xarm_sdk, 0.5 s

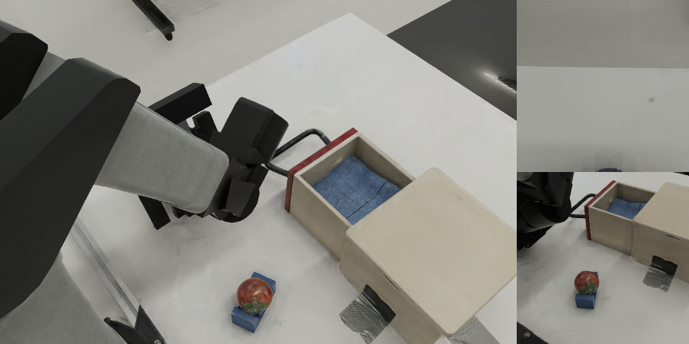R 202 209 24, -6 85 -53, 100 6 -1, 74. Camera 65 -168 585, 35 47 -81, 81 -59 0
arm.set_servo_cartesian([201.6, 209.1, 23.8, -178.4, -58.0, 91.9])
arm.set_gripper_position(850)

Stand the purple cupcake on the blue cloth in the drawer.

arm.set_servo_cartesian([205.9, 217.8, 21.5, -179.1, -59.1, 92.6])
